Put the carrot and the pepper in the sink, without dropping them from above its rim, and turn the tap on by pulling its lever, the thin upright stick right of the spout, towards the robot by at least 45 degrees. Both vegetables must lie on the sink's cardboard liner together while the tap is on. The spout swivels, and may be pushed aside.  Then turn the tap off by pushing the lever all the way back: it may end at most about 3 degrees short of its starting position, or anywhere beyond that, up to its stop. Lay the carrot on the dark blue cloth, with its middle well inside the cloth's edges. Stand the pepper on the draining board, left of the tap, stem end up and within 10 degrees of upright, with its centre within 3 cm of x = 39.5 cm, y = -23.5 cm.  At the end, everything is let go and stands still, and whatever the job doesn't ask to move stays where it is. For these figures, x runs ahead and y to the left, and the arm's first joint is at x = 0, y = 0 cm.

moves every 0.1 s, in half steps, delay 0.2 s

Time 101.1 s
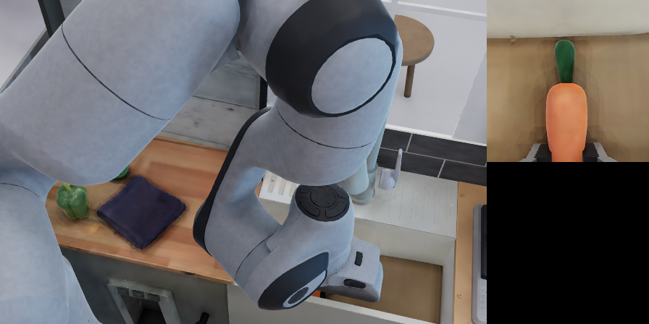C550 R528726369506600508596496474025e508576356

R508502510
R506500508
R504500507
hold
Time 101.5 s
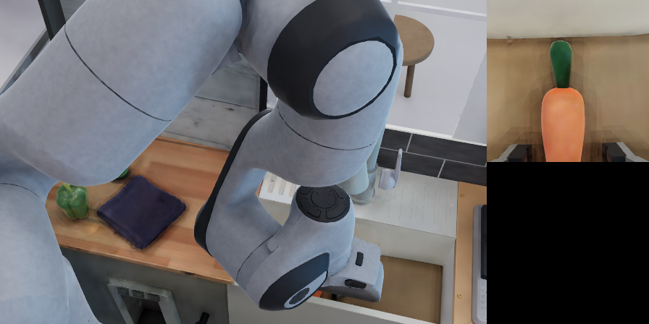C550 R529727370507599508596495474051e509577357

hold
hold
hold
hold
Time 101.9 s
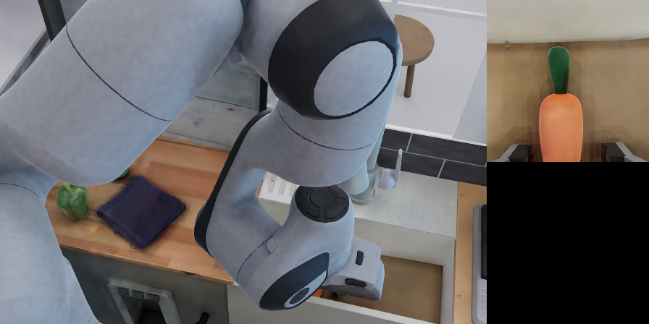C550 R529727371508599509596495473051e509577357

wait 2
R498460500
R498420500
R492378498
R483346494499498504500
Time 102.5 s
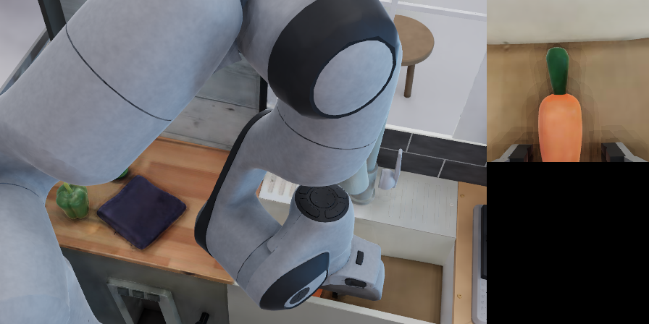C550 R530727371508599509596495473051e508575357

R465346493496498507500
R452356494496500509500
R433376498496506509500
R419394501498508510500
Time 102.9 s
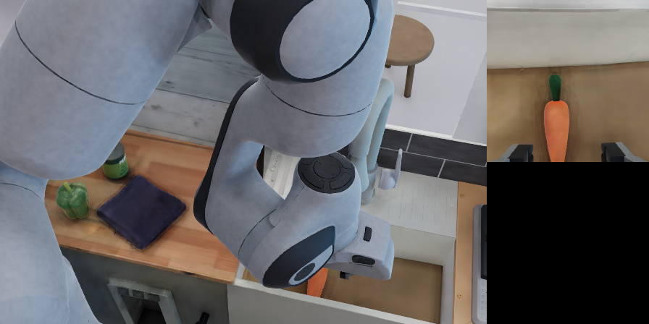C550 R530711372510599510596493472051e501562353

R397404510496516509500
R380408518495520511500
R377416522493522511506
R381422523494522509506
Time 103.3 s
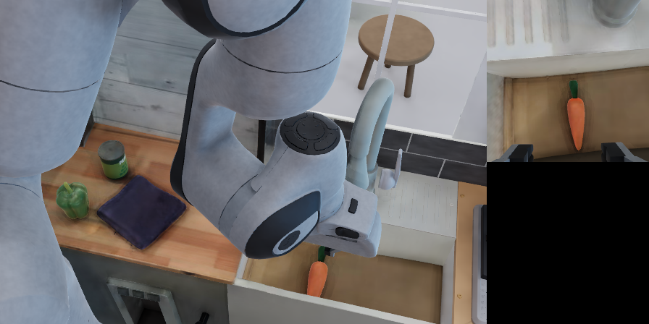C550 R520697376508599509594496465051e487548349

R395430516492522506500
R400440515492522506500
R399446517492524506500
R404452516495524505500
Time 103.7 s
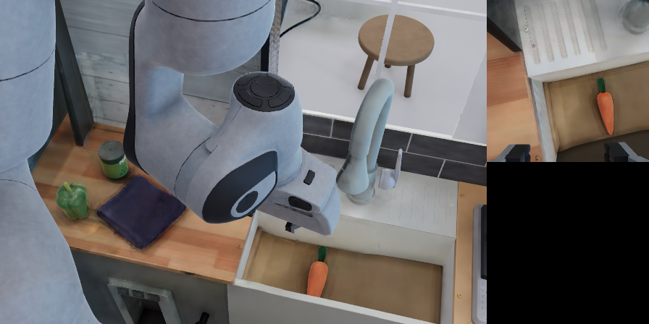C550 R507689381506600507590498456056e474540349

R403460518495526505505
R401466517495528505505
R405472518495528505500
R405478520495528505500
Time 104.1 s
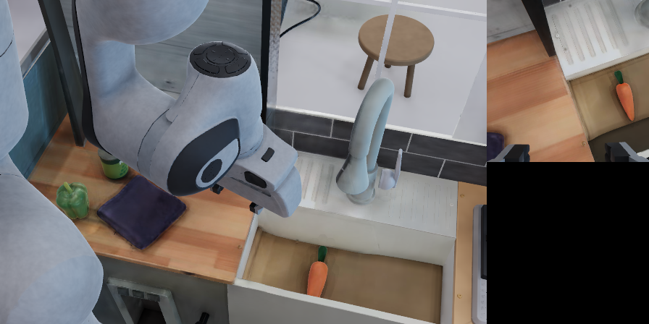C550 R495684387505600506583499445058e463536349

R402484521495528505500
R407488518493528504500
R406492516493530504505
R405494512493530504505
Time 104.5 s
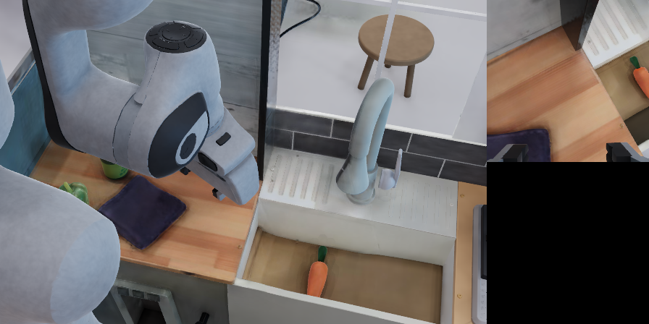C550 R480682394504600505572500431059e455534349

R409494509493530502500
R405494502493530502500
R402494497493532502500
R407494492491530502500
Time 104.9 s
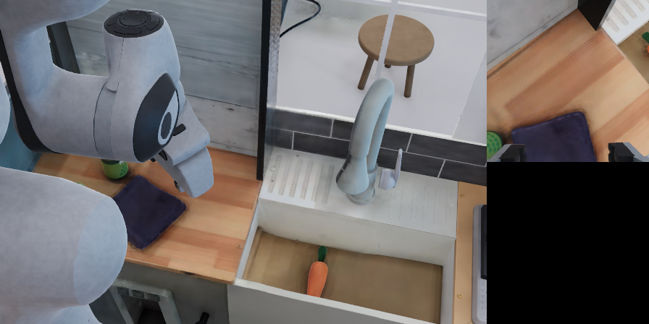C550 R466683399503600503560500420062e450534351

R403494485491530502506
R402492478491532502506
R405492475493532502500
R414492471493530502500
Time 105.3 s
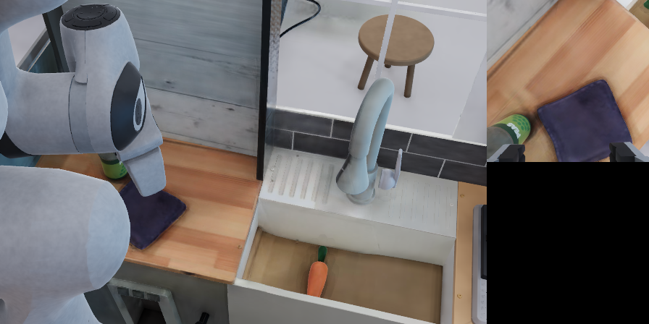C550 R454683400503600501548500412065e446534352

R428492468493526502500
R442492469494522501500
R454490470494516501500
R463490473494514501500
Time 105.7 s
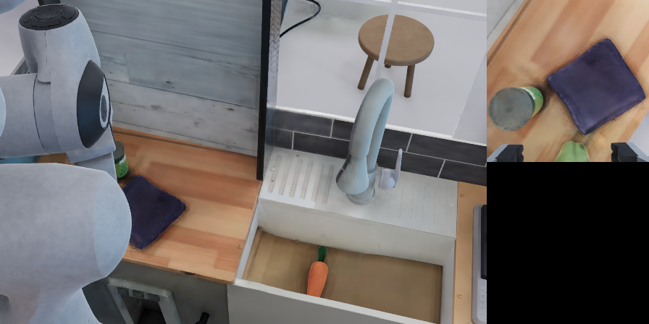C550 R441683399501600500534500406066e442534351

R470490472494510501500
R474490473494508501500
R481492475494506499500
R483492475494506499500
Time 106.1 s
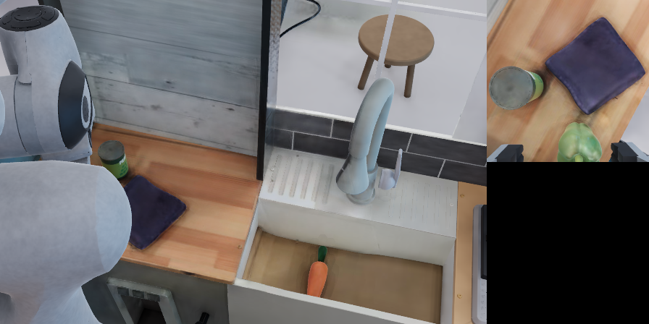C550 R435683398501600500527500404066e440534351

R483492475494506499500
R481492475494504499500
R485492476494502499500
R489492477494500499500
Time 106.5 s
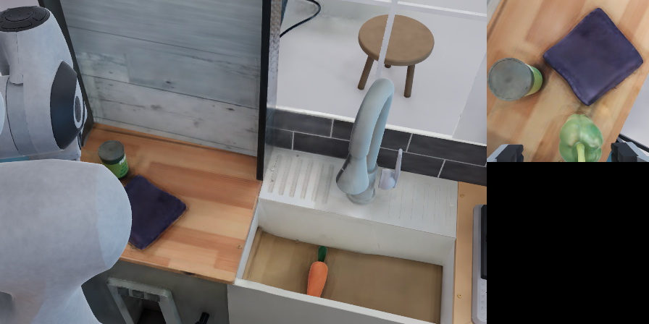C550 R432683398500600500522500402066e439534351

R495492476494500499500
R499492477494498499500
R499492477494498499500
R499492477494498499500
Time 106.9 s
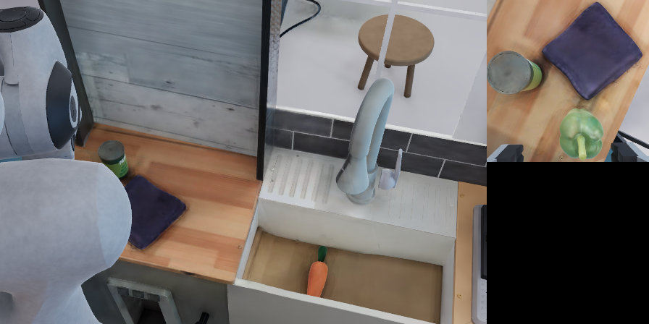C550 R431683398500600500521500402066e438533351

R500490482
R501492488
R503494495
R504496499
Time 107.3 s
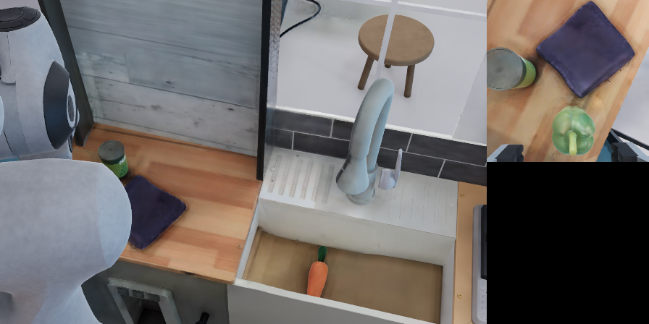C550 R431683395501600497522497402066e438533349

R504500501
R504502501
R503504503
R501504502
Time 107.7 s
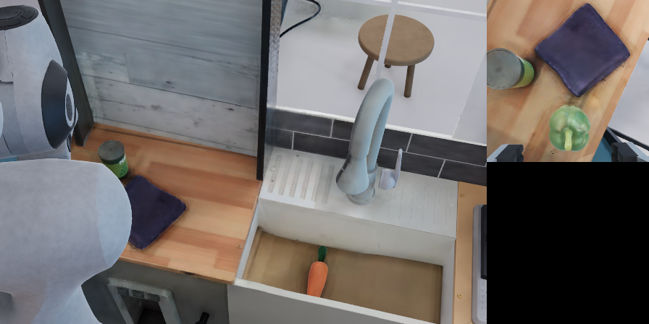C550 R431682395501600497522497402066e439532346

R500504502
R500504502
R500504502
R500504502
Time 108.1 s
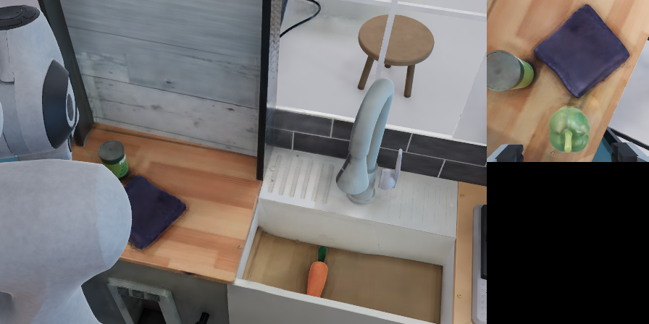C550 R431682395501600497521497402066e439532347

R500504502
R500534498500504500500
R499564494500510502500
R499566496500512502500
R499570498500510500500
R501566506
R499556512
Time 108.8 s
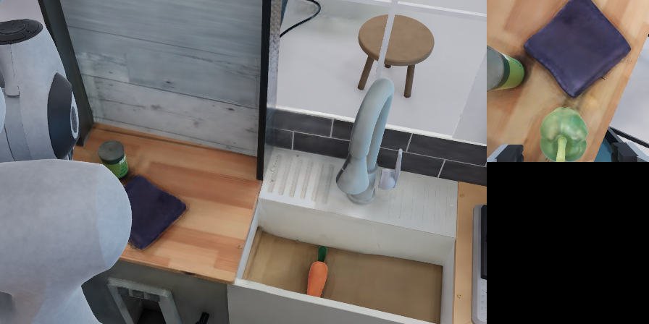C550 R431687393500600497518497402066e438535354

R497548514
R497534514
R499522512
R499512512502502499495
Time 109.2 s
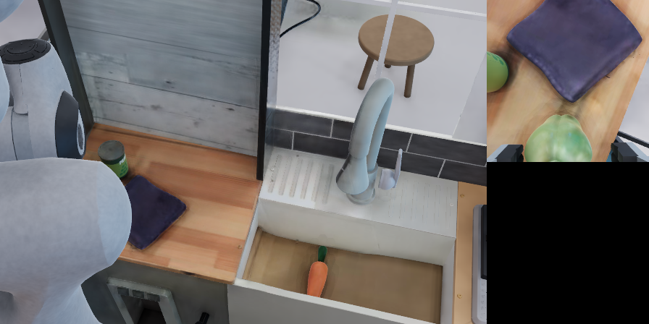C550 R431695392500600495517495402067e436540365

R499506512504502499495
R499504512504502499491
R498504510504502499491
R498504508502500499491
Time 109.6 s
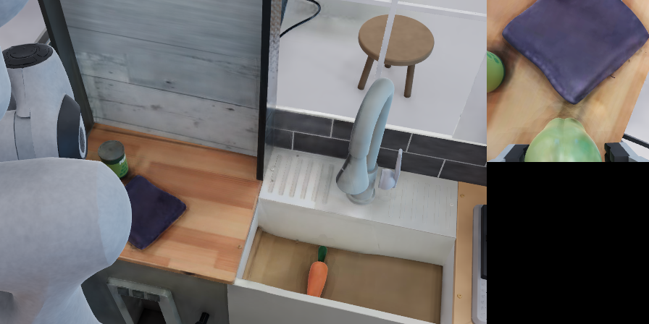C550 R431696393500600495517495402058e436542368

R499504506502500500491
R499504504502500500495
R500502502500500500491
R500502500500500500491
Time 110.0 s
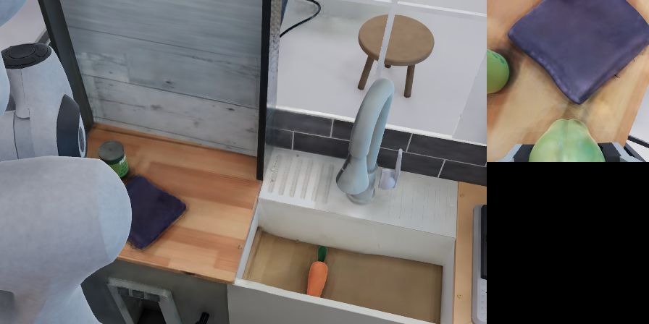C550 R431696394501600497517497401044e435542368

R500502500500500500495
R500502500500500500491
R500502500500500500495
R500502500500500500495
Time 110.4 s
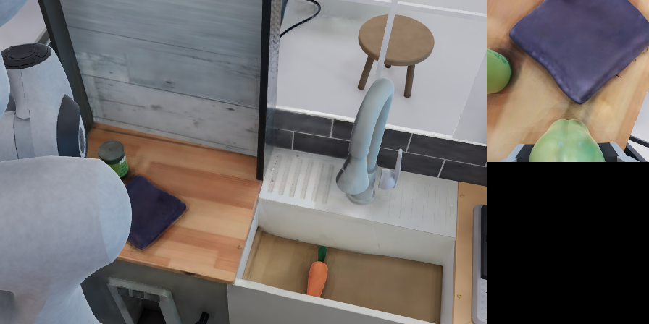C550 R431696394500600497516497401043e435542369

R500468500500500500495
R500432500498500500506
R500424500
R500420498
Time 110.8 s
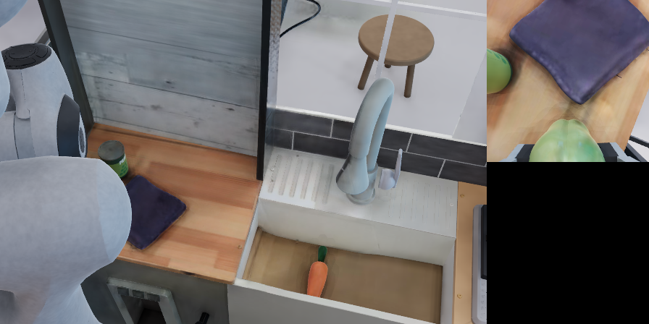C550 R431695394501600497516497401043e435541366

R504434493
R508452483
R509468480
R509476480
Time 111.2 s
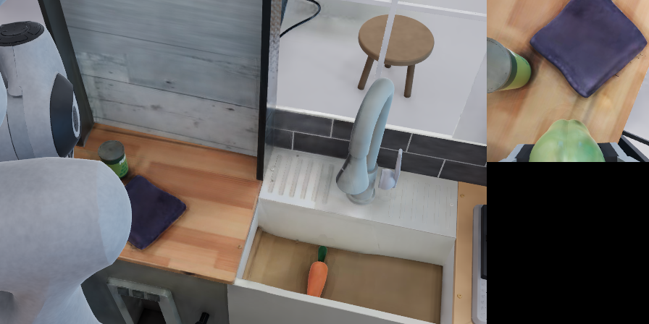C550 R430688397501600497517497401043e437537358

R509478482
R507478487
R505480497
R503484503
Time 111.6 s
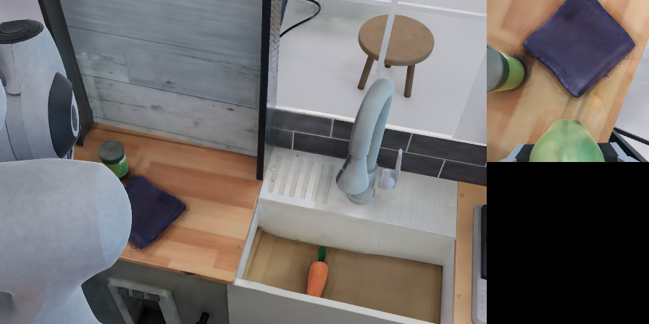C550 R431687394501600495516495401043e438535355

R501490504
R501496504
hold
R500504502
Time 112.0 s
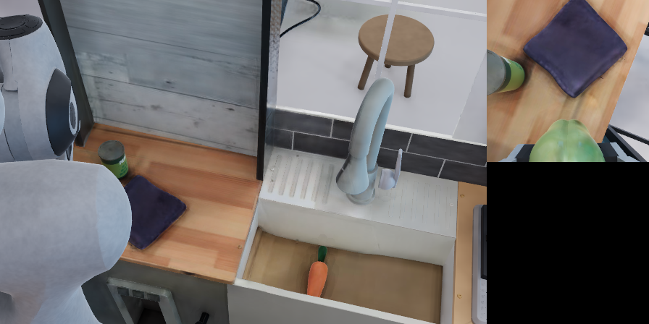C550 R431685394501600496516496401043e438534351

R500506502
R500506502
R500506502
R500506502
R500506502
R500506502
R500504502
R499504504
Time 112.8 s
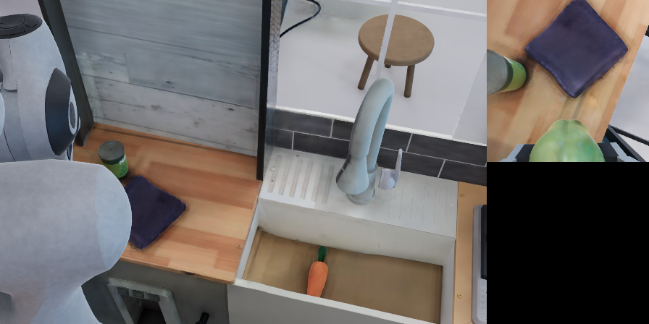C550 R431685394501600497516496401043e438533351

R499502506
R499502506
R499500506
hold
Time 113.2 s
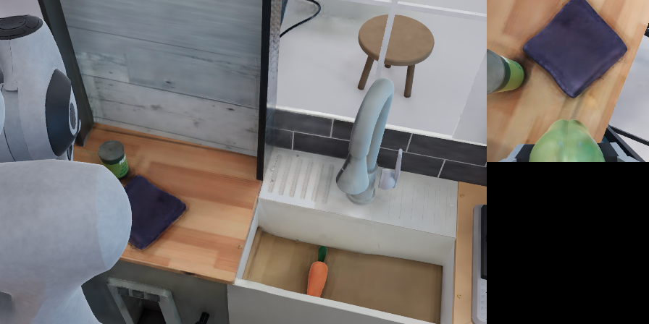C550 R431685393501600496516496401043e438534351

hold
hold
hold
hold
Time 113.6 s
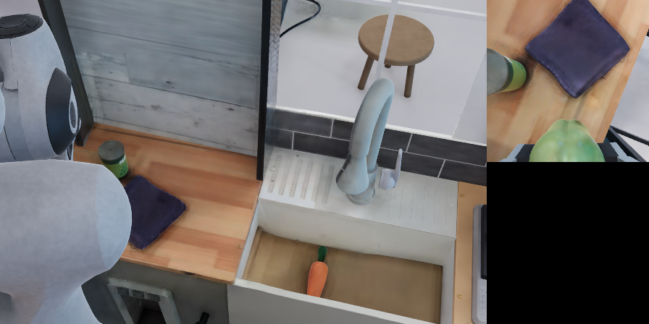C550 R431685394501600496516496401043e439534352

R530500503502490500500
R560502506500480498500
R576502508500474498500
R591502508500470498500
R595502509500466498500
R593502506500466498500
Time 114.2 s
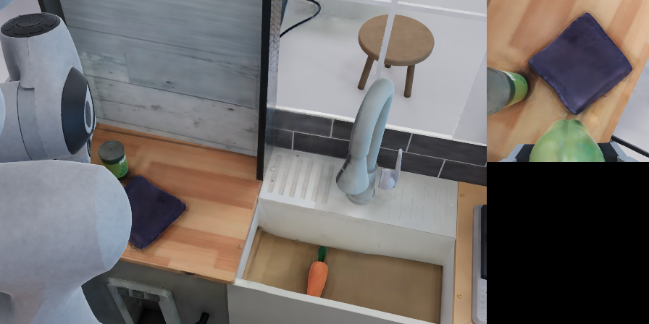C550 R438685395502600496524496403043e441534352

R595500500500464498500
R595500492500462498500
R592498487500464498500
R590494479500464498500
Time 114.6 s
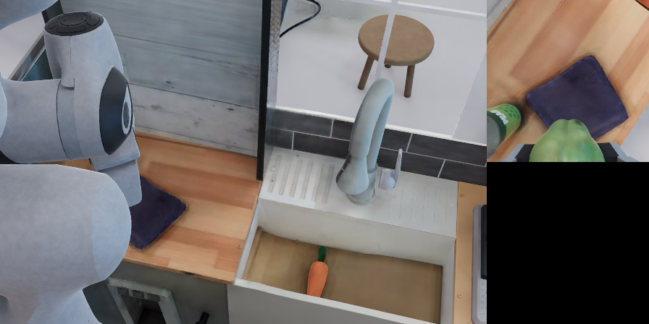C550 R454685395503600496542495409043e446534352

R590490470500464500500
R584488467502466500500
R582484460502466500500
R581480456502466499500
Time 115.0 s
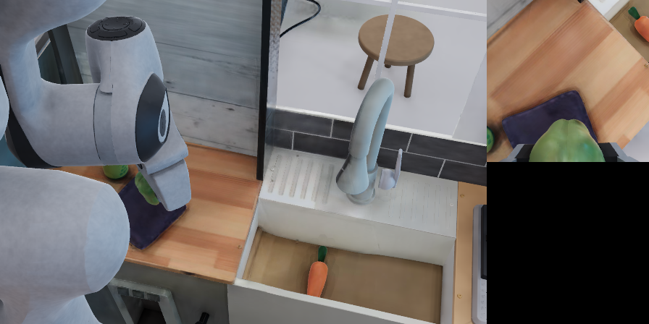C550 R466685393504600496555494416043e451534351

R575478454504468499500
R575476453504468499500
R574476450504468501500
R570478451506468501500
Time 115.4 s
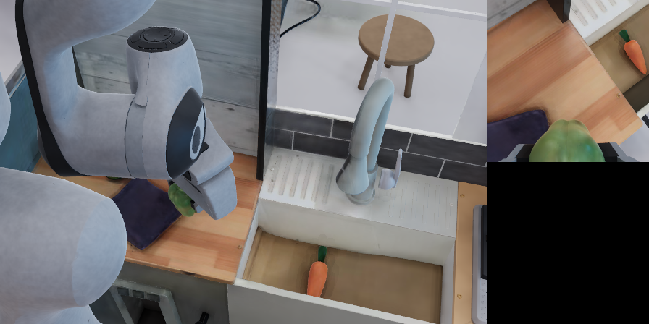C550 R479684386505600496567494426043e455534348

R572480452506468501500
R573484452506470499500
R571486455504470499500
R574490456504470499500
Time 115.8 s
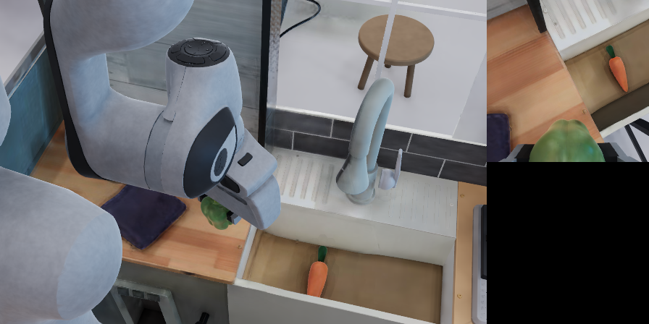C550 R491683379505600497578494437043e459533344

R578494459504470499500
R577498463504470499500
R580504466502472499500
R584512469500472498500
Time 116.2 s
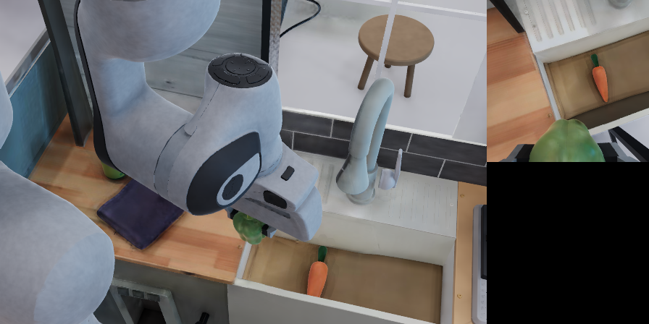C550 R505682372505600500587495451043e462534342

R583516473500474498500
R587522480500476498500
R590528485500480498500
R589530489500482498500
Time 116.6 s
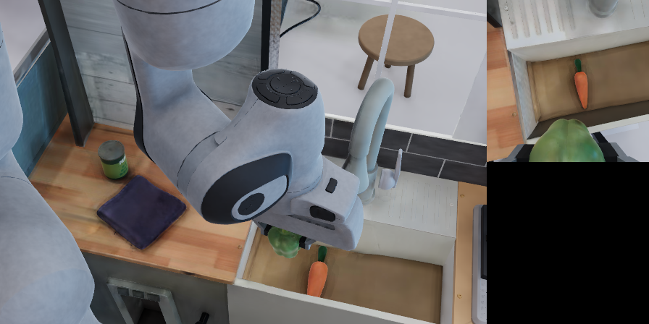C550 R515682367506600500592495461043e467535341

R590536493502484499500
R593538498502486499500
R591540499502488499500
R584550502502490499500
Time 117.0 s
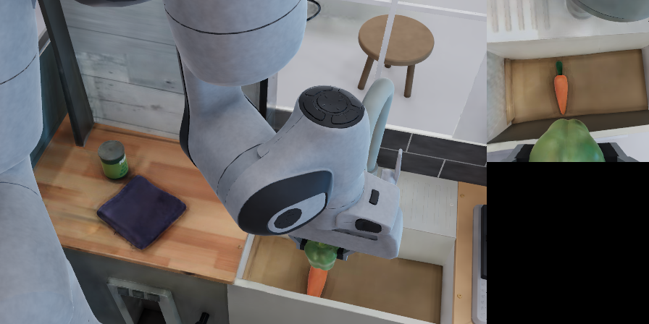C550 R528686364507600501595494469043e476539341

R577560504500492498500
R560576508500494498500
R545590511
R528600511
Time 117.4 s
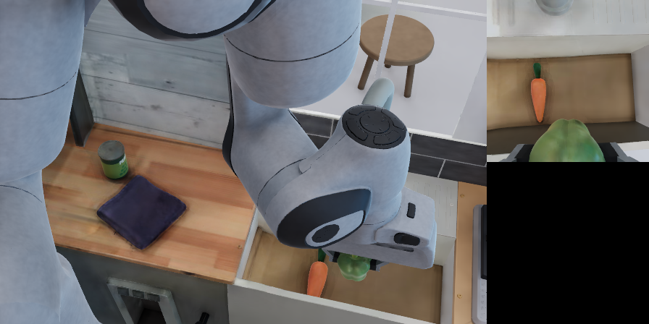C550 R540692363507600501596494473043e487545342

R520602509
R517594506
R517572506
R517556506
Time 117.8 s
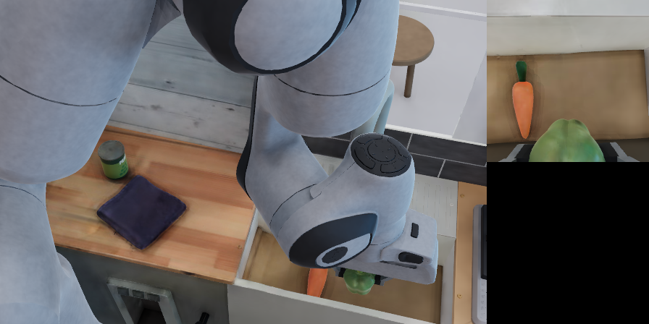C550 R542705364506600502596494473043e497556346

R517544508
R517536508
R515528508
R513524507
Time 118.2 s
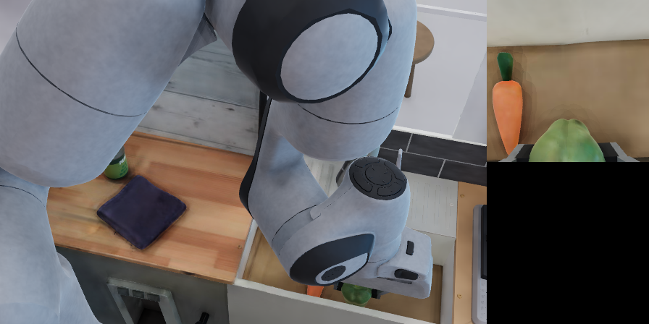C550 R543715364506600502596495473043e504565349

R511520507
R511518507
R509516506
R511510507
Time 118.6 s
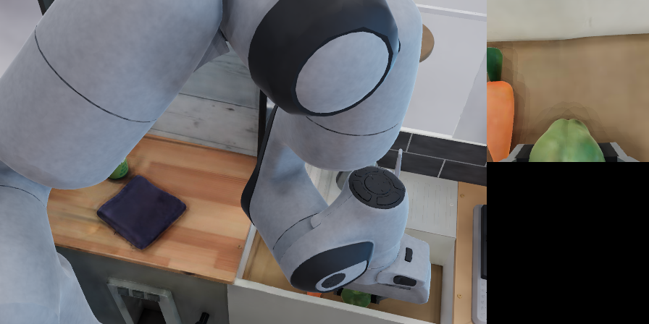C550 R543719364506600502596495473043e507568350

R511508507
R511504507
R508502508
R509502506
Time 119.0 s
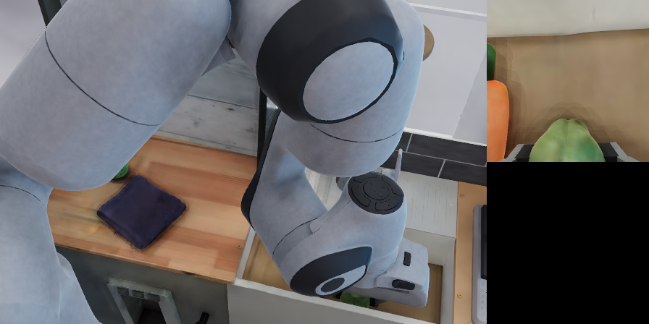C550 R543721364506600502596495473043e508570350

R509502506
R509502506
R509500506499496496526
R509500506499496496526
R509500506500496498517
R505498505
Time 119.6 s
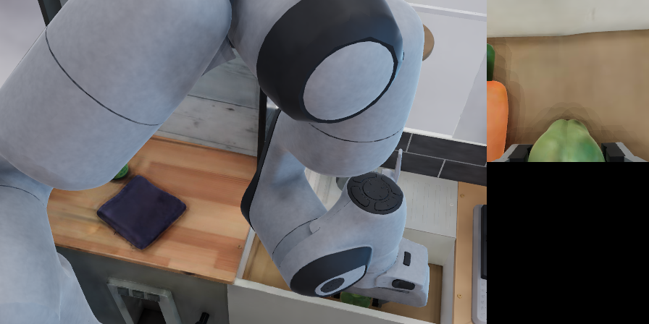C550 R544721364507600502596494474060e508570351

R503496503
hold
hold
hold
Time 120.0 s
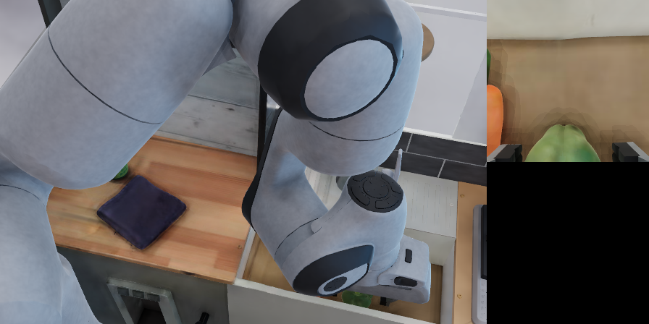C550 R545722365508600502597493476068e508571352

hold
hold
hold
hold
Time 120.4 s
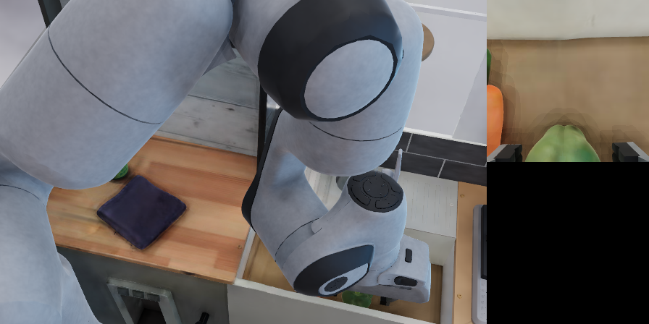C550 R545722365508600502597493476068e508571351

hold
hold
R497498503
R497498503
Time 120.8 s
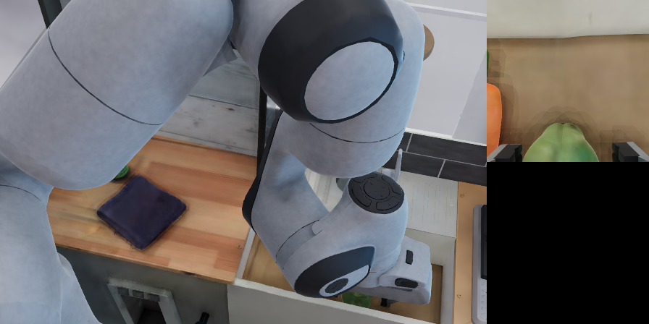C550 R545722364508600502597493475068e508571351

R497498503
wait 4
R499458498
R499420498
R497396495500494500500
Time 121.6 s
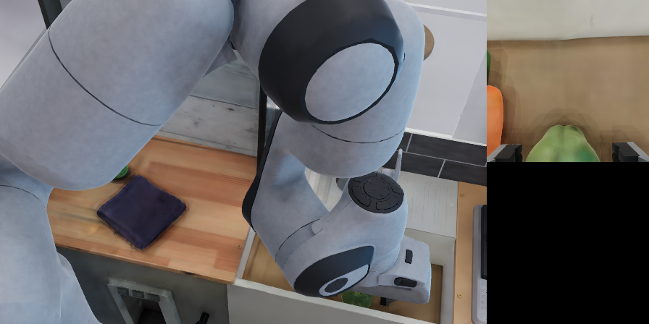C550 R545721365508600502597493475068e507570351

R494382492500488500500
R498386493502476500500
R502394492506464499500
R510408494511454498496
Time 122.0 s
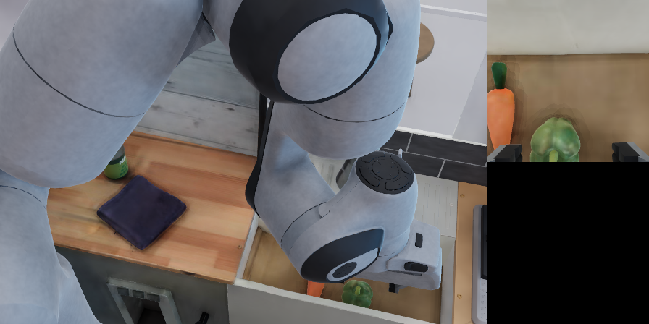C550 R547710365508600503597492477068e503562347

R516420494511448497500
R520434495514444495500
R521442499514442495500
R521450507514442495496
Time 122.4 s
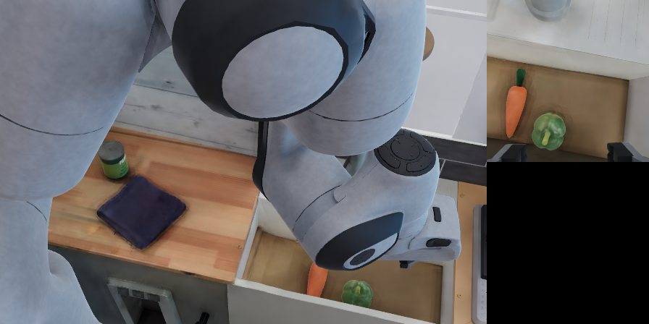C550 R550695366509599512600491500062e497552332

R522454512514442495500
R522456518514442495495
R525458523516442494500
R525462531518442494500
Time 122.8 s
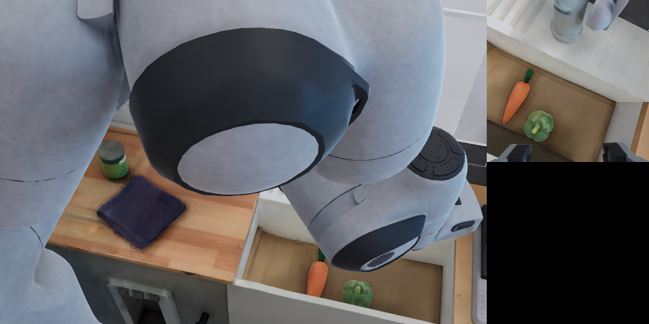C550 R553688367508598520597488523055e495549320

R526468537517442496500
R524474547519442496496
R522476553521442497500
R518478560523442497495
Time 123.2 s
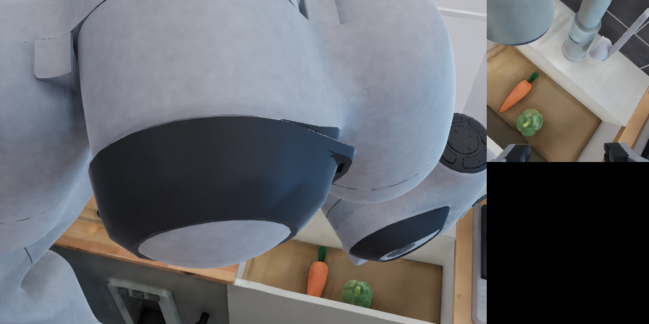C550 R556679370504596528585482550054e493549309

R517480566525442498500
R514480571525442498500
R511482575525442498500
R510482579525442498495
